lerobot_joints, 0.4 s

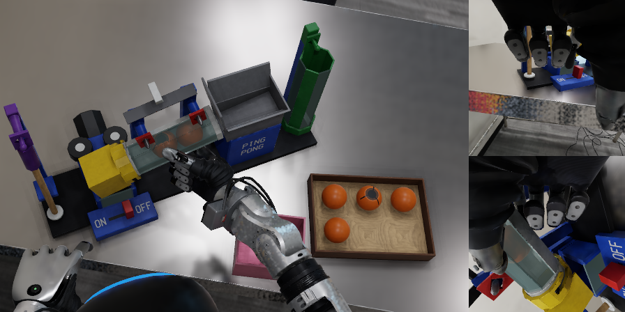R joints -30 -21 7 10 56 19 -5, 388 -98 98, 57 63 53, -73 9 68, 46, tips 8 -73 140, 8 -138 138, 15 -88 86, 26 -93 78, 38 -100 70. L joints -11 45 -22 -45 54 24 -34, 247 63 61, -3 -41 -91, 96 -26 9, 70, tips -4 61 132, -4 155 130, 11 95 81, 26 99 78, 41 103 69. Camera 2 12 865, 40 -24 -89, -34 -94 9
{"right_j1.pos": -29.8, "right_j2.pos": -20.8, "right_j3.pos": 7.2, "right_j4.pos": 9.7, "right_j5.pos": 56.2, "right_j6.pos": 19.0, "right_j7.pos": -4.6, "right_grip.pos": 52, "right_thumb_x.pos": 7.6, "right_thumb_y.pos": -73.2, "right_thumb_z.pos": 139.7, "right_index_x.pos": 8.0, "right_index_y.pos": -137.7, "right_index_z.pos": 137.5, "right_middle_x.pos": 14.9, "right_middle_y.pos": -87.8, "right_middle_z.pos": 85.7, "right_ring_x.pos": 26.2, "right_ring_y.pos": -92.5, "right_ring_z.pos": 77.9, "right_little_x.pos": 37.9, "right_little_y.pos": -99.9, "right_little_z.pos": 69.7, "left_j1.pos": -10.6, "left_j2.pos": 45.1, "left_j3.pos": -21.6, "left_j4.pos": -44.5, "left_j5.pos": 53.9, "left_j6.pos": 24.4, "left_j7.pos": -33.7, "left_grip.pos": 76, "left_thumb_x.pos": -3.7, "left_thumb_y.pos": 61.1, "left_thumb_z.pos": 131.7, "left_index_x.pos": -3.6, "left_index_y.pos": 154.8, "left_index_z.pos": 130.0, "left_middle_x.pos": 11.1, "left_middle_y.pos": 95.1, "left_middle_z.pos": 81.2, "left_ring_x.pos": 26.1, "left_ring_y.pos": 99.0, "left_ring_z.pos": 77.5, "left_little_x.pos": 40.5, "left_little_y.pos": 102.7, "left_little_z.pos": 68.7}

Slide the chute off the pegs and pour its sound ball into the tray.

{"right_j1.pos": -21.2, "right_j2.pos": -21.5, "right_j3.pos": 6.9, "right_j4.pos": -2.6, "right_j5.pos": 57.2, "right_j6.pos": 20.9, "right_j7.pos": -8.4, "right_grip.pos": 0, "right_thumb_x.pos": 7.6, "right_thumb_y.pos": -73.2, "right_thumb_z.pos": 139.7, "right_index_x.pos": 8.0, "right_index_y.pos": -137.7, "right_index_z.pos": 137.5, "right_middle_x.pos": 14.9, "right_middle_y.pos": -87.8, "right_middle_z.pos": 85.7, "right_ring_x.pos": 26.3, "right_ring_y.pos": -92.5, "right_ring_z.pos": 78.0, "right_little_x.pos": 38.0, "right_little_y.pos": -99.9, "right_little_z.pos": 69.7, "left_j1.pos": -10.6, "left_j2.pos": 45.1, "left_j3.pos": -21.6, "left_j4.pos": -44.5, "left_j5.pos": 53.9, "left_j6.pos": 24.4, "left_j7.pos": -33.7, "left_grip.pos": 76, "left_thumb_x.pos": -3.8, "left_thumb_y.pos": 60.8, "left_thumb_z.pos": 131.6, "left_index_x.pos": -3.8, "left_index_y.pos": 155.1, "left_index_z.pos": 129.9, "left_middle_x.pos": 11.1, "left_middle_y.pos": 95.1, "left_middle_z.pos": 81.2, "left_ring_x.pos": 26.1, "left_ring_y.pos": 99.0, "left_ring_z.pos": 77.5, "left_little_x.pos": 40.5, "left_little_y.pos": 102.7, "left_little_z.pos": 68.7}
